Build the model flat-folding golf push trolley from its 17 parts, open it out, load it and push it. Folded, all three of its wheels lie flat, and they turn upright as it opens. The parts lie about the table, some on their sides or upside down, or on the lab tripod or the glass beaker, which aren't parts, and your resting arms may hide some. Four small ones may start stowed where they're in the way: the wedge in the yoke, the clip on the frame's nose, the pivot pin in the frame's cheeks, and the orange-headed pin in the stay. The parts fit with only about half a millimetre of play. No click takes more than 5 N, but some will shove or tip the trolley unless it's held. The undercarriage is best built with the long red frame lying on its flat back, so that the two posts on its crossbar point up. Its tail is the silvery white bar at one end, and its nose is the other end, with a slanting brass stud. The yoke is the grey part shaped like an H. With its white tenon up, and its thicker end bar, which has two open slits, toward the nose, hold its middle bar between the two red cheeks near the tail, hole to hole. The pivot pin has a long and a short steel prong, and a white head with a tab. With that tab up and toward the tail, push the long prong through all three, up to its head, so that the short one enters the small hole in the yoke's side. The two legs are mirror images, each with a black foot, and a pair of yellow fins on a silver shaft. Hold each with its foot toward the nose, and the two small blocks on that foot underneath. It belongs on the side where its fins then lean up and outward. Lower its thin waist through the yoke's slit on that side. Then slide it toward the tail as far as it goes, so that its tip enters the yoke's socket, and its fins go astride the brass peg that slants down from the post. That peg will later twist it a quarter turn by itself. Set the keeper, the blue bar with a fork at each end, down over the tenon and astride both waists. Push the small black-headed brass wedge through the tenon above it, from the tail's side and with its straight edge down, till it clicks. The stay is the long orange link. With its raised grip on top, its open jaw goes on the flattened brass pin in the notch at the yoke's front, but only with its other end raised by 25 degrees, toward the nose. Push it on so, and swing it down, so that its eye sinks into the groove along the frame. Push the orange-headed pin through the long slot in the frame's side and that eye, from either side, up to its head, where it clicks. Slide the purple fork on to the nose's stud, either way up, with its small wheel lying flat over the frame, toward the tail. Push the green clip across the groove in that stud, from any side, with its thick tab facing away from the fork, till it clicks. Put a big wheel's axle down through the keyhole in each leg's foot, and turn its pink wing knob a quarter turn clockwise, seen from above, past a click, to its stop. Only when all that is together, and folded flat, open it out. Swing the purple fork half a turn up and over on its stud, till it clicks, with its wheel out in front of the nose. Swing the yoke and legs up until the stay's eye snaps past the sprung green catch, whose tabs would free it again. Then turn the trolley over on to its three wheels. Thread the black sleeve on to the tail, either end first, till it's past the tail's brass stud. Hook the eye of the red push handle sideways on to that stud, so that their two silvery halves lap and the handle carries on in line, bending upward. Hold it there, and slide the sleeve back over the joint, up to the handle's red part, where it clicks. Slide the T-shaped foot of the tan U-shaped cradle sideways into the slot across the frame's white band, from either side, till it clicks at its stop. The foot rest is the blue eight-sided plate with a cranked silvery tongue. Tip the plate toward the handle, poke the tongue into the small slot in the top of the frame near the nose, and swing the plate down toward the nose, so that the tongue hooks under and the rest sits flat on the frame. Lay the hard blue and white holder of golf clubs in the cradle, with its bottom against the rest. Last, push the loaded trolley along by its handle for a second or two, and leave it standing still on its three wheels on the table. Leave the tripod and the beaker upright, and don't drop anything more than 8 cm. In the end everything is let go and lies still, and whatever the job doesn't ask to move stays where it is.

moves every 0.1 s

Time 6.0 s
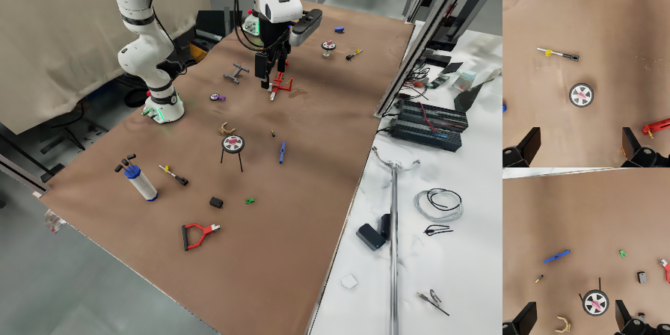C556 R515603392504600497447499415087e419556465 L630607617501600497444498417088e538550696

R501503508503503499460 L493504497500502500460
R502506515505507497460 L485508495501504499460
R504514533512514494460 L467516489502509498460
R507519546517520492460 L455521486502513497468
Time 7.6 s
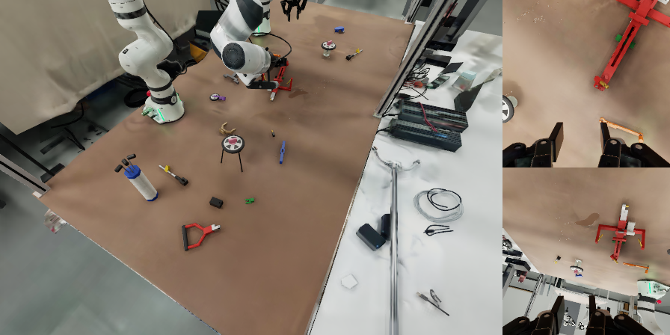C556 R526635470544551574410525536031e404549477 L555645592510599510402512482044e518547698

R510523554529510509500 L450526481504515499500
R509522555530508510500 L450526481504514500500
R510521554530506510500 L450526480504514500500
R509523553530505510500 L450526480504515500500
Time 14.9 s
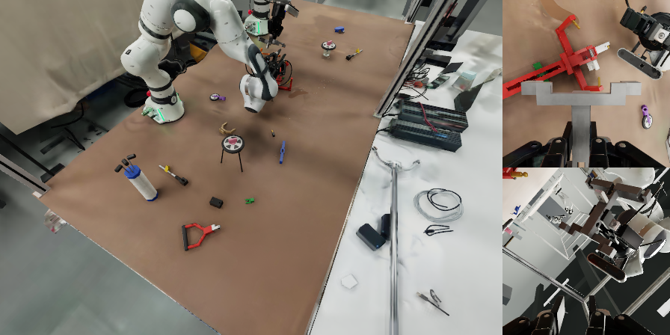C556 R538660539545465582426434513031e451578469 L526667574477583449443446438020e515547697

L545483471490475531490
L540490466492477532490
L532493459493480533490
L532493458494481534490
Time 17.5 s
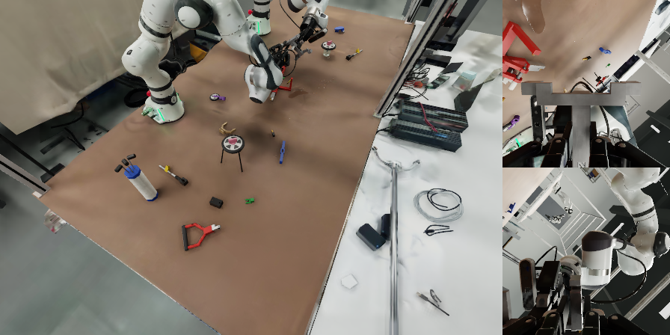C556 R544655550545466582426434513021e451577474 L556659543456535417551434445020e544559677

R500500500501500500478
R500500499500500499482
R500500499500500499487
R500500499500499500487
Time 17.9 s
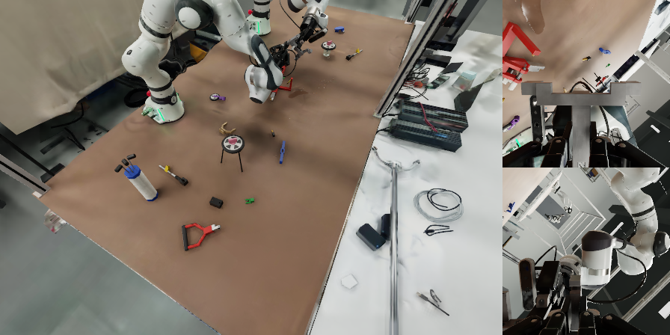C556 R544655550545465582426434512013e451578474 L557659543456535417551434445020e544559677

R500500499500500500487
hold
hold
hold
L500500500501500500514
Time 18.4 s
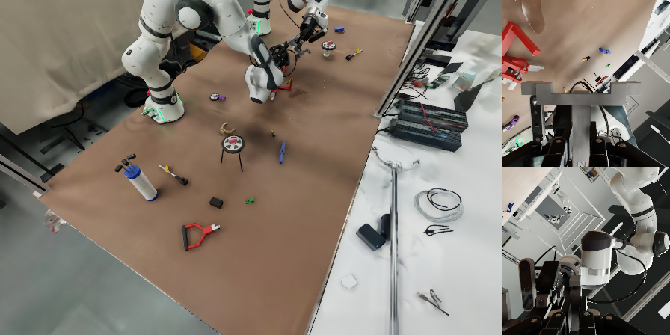C556 R544654550545465582426434512013e451578474 L556659543456535417552434445020e544559677

L500500500501500500512
L500500500500500500512
L501500500500500500506
R499499503
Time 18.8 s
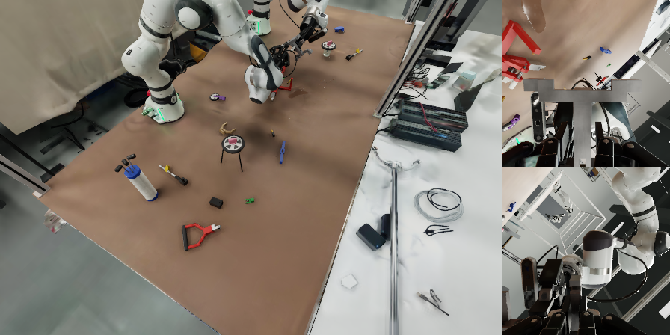C556 R545655550545465582426434513013e451578473 L556659543456535417552435445032e544559677

R499499502
hold
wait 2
R496503493 L504498507
R492506486 L507495513
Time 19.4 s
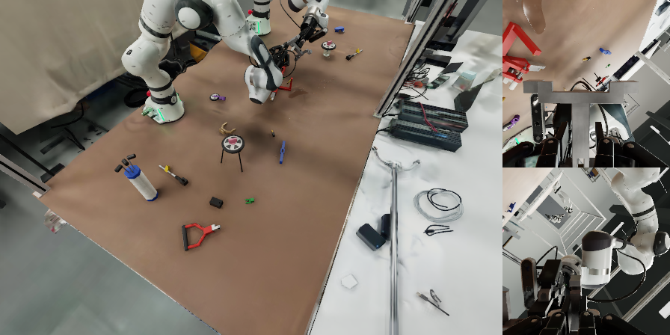C556 R544655549545465582426434512013e451577474 L558658544456535417552435445032e544558678

R488511483487504491490 L512490530496502494500
R488513486474508481490 L515488541491504489500
R487512491467507478490 L511496546483506480500
R485513492466506477490 L505505544477509472500
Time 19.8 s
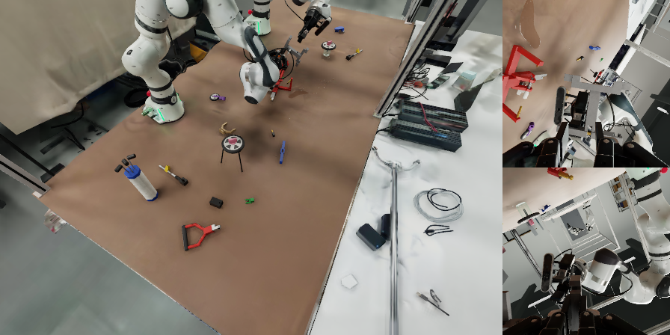C556 R539661543547485587415467540013e444570475 L563656560457530415530415456032e541554686

R485518490466503477490 L500511539477507470500
R490511494481501487490 L500505525486503482500
R492510495481500487490 L500505526485503482500
R490516491472498479490 L499509531480506471500
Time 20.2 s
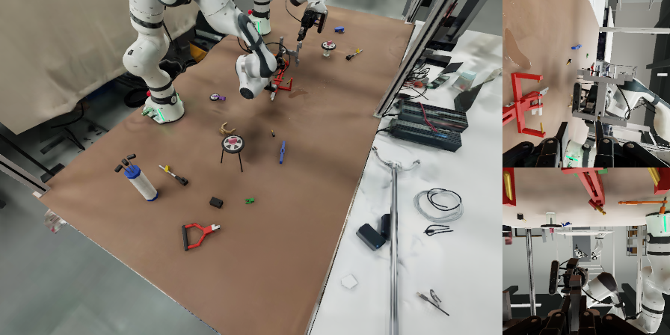C556 R535666539547505588412508547013e436563479 L563659572459522412492402480032e541553689

R485517488465496477490 L502514545476504468500
R486513489466493477490 L501513544476503468500
R486518490467492478490 L499512540477502467500
R486519489468488478490 L499511530483501475500
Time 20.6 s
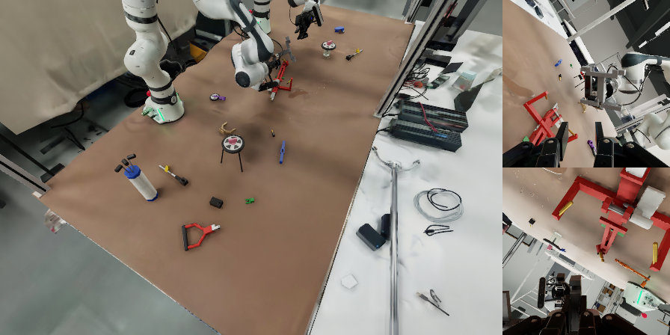C556 R530673534545533583420557520013e427557483 L564664589462510408448415512032e545554692

R486517488467486478490 L500507522488501484500
R486516488468483480490 L500503509494501491500
R486517489468482481490 L499502505497500496500
R487517488469479482490 L499501503
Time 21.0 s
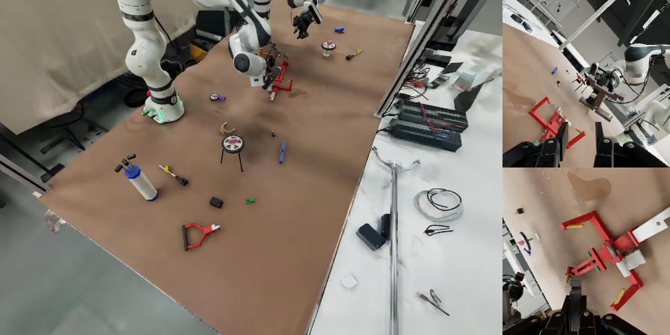C556 R525679530539555574440576475013e421554486 L564666594462507408438424520032e548555693

R487517488470478483490 L500500502
R486517488471475486490
R486517487471473487490
R487516487472471488490
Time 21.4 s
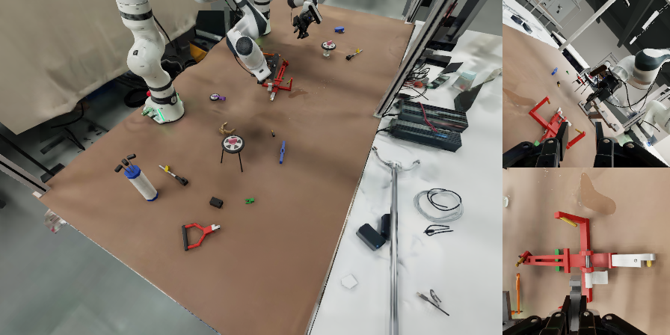C556 R518687524529579555483561422013e418553489 L564666594463506407438424520032e548555693

R488516487473471489490
R487517487475469492490
R487516487475467494490
R488517486476466497490
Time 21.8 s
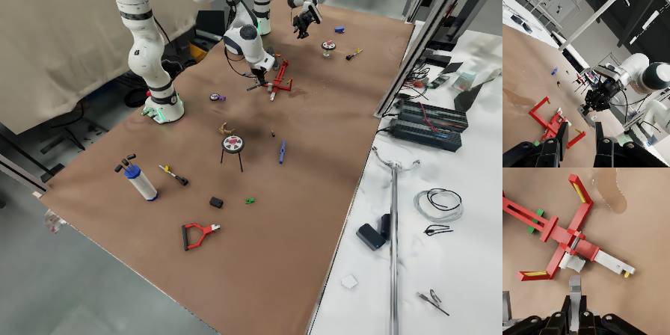C556 R512694520517592534532527409012e418553491 L564666594463506407438424520032e548555693

R489517486477466498490
R490518487479465500490
R491517486479465501490
R491521488481466504490
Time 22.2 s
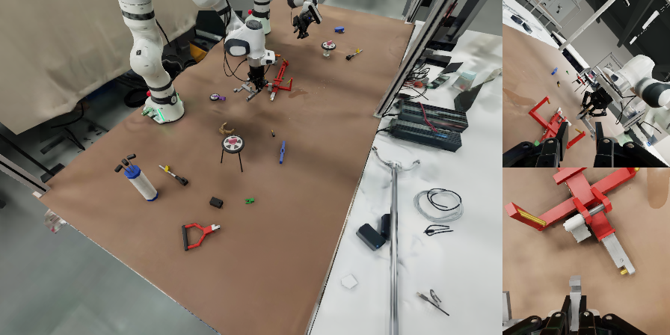C556 R507701514505599510576503435013e422554492 L564666594463506407438424520032e548555693

R494523490483468506490
R499525494491483504490
R503524497498496500490
R502516500
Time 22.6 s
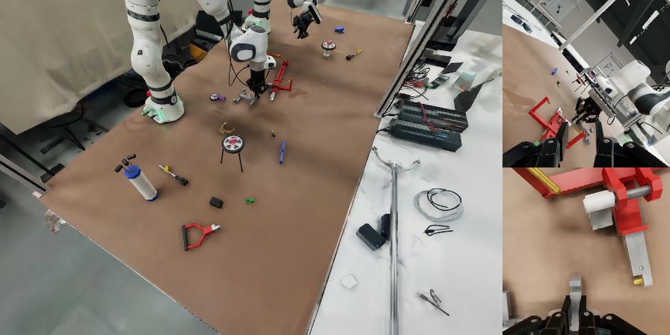C556 R505711512500600499588500452013e429558493 L564666594463506407438424520032e548555693

R501508501
R502501501
R501502501
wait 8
R500501500500500500514
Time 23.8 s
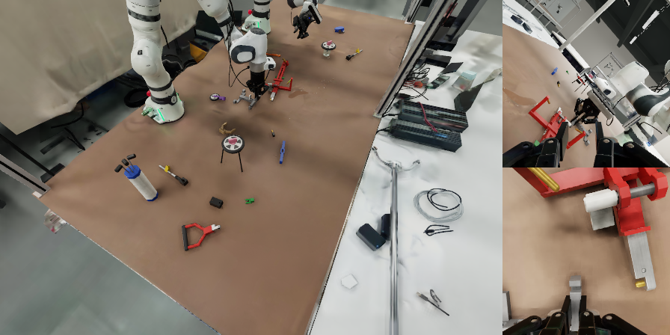C556 R506712512500600500588500453013e431559493 L564666594463506407438424520032e548555693

R500501500500500500509
R500501500500500500509
hold
R500497500
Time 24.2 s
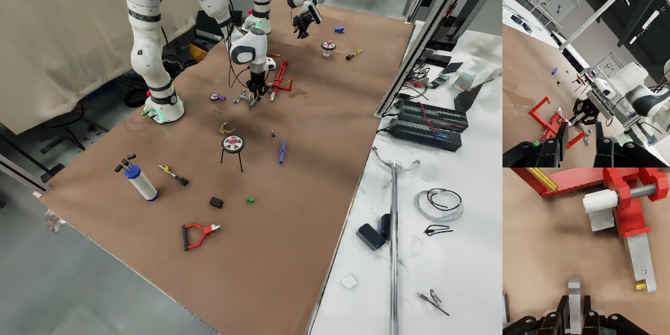C556 R506712513500600500588500453021e431559493 L564666594463506407438424520032e548555693

R499498499
hold
hold
hold
